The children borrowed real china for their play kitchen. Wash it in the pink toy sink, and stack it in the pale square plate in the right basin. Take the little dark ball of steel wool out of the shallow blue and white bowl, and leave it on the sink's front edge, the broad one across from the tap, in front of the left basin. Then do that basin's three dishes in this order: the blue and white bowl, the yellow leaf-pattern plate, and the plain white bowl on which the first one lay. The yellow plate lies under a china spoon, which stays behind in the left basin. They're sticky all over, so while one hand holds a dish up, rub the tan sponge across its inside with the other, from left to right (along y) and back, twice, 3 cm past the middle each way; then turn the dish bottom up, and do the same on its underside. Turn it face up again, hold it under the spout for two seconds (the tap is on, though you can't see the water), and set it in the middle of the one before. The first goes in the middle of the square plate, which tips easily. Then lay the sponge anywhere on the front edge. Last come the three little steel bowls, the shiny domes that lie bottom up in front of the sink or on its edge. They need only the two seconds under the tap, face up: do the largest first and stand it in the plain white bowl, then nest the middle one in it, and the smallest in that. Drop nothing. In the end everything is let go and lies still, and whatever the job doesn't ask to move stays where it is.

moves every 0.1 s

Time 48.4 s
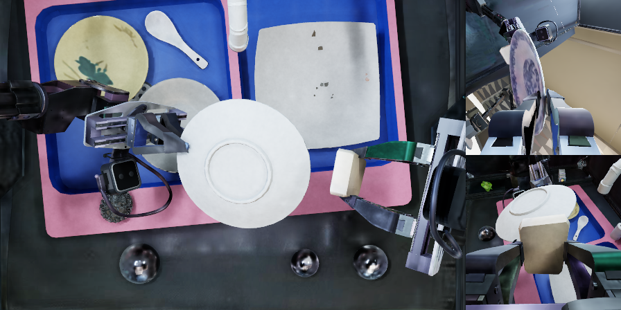C590 R532632243418555519477500403036 L491647250572442463434426487005

R495487500500500503490 L496501497478518512496
R495485500500500504490 L496501497473521514496
R495488500500500503490 L496501498478517511496
R496490500 L496499497488510506496
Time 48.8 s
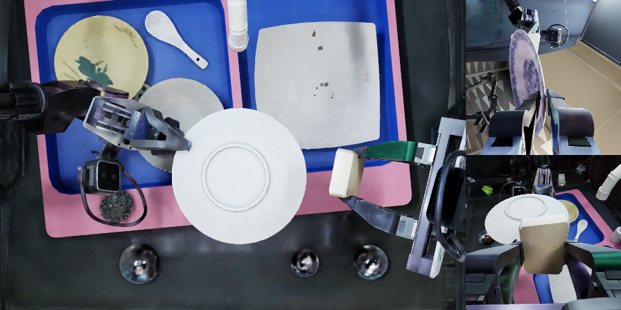C590 R531630243417553519477500403036 L491647250572441463444419520005

R497493499 L495499499495504502496
R498493500 L495500498498502501496
R498493500 L496499498
R498493500 L496499498
R498494500 L496499498
R498494500 L496500498
R498494500 L496499497
R498493500 L496500498
R498494499 L496499498
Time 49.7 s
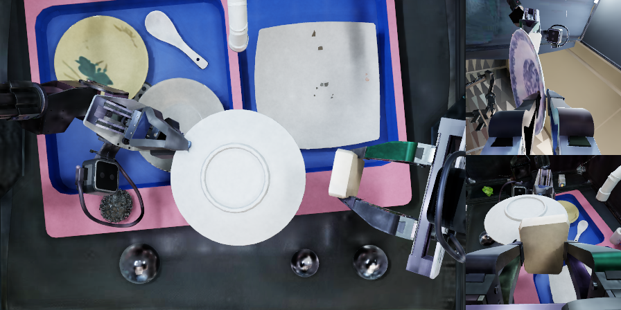C590 R531629243417553519477500403036 L491647250572441463445419522005

R498494500 L496500498
R498494500 L496500498
R498495500 L496499498
R498496500 L496499498
R499496500 L496499498
R499496500 L496500499
R499496501 L496499498
R499496500 L496499498
R499496500 L496499498
R499496500 L496499499
R499497501 L496499498
R499496500 L496500498498502501496
R499497500 L496500498498502501496
R499497500 L496499498
R492496500500500502490 L496499498
R486498499501500503490 L496499498
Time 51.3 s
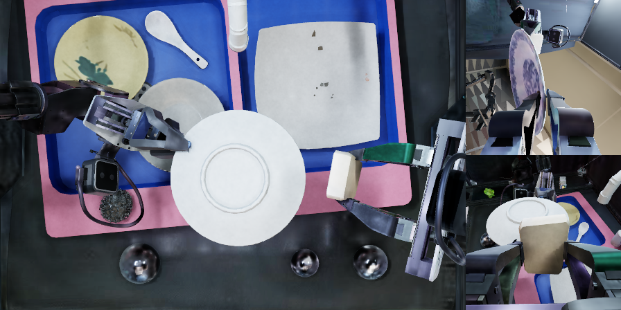C590 R529628242416551519478500402036 L491647250572441463445419522005

R473497500501501507490 L496499499
R464497501501501509490 L496499498
R465497502501501508490 L496499499
R464497502502501508490 L496500499
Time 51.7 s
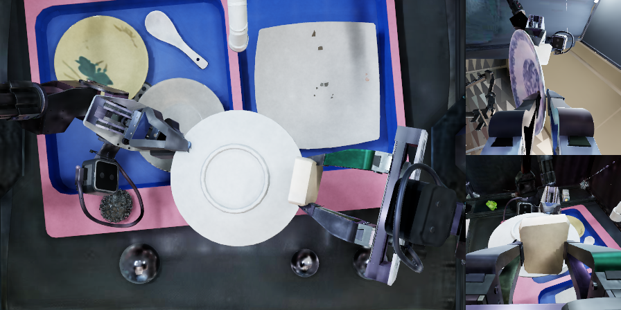C590 R518629241412544519478500402036 L491647250572441463445419522005

R461497502502501509490 L496499499
R459496502502501510490 L496499499
R459496503502501510490 L496499499
R458497502503500510490 L496500498
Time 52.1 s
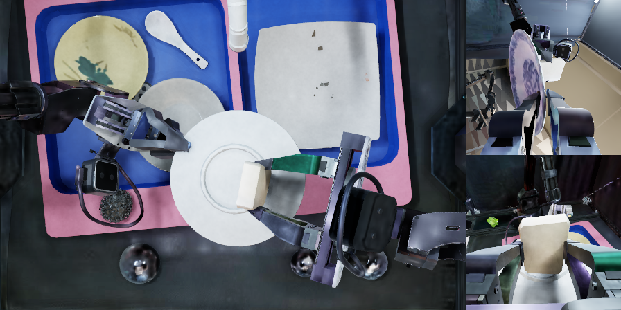C590 R504629240408534520478500402036 L491647250572441463445419522005

R462497503503500509490 L496499499
R465503502502501509490 L496499499
R467508503502501508490 L497500500
R476516504502501506490 L497500499
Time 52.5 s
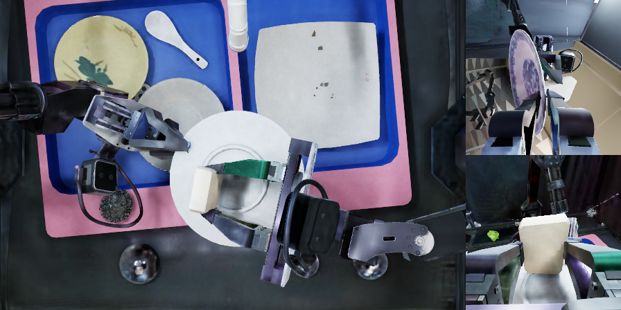C590 R492633238406526521478499402036 L491647250572441463445419522005

R484521506502501504490 L497499499
R493521506 L497500499
R497524506 L497499500
R500519507 L498497500
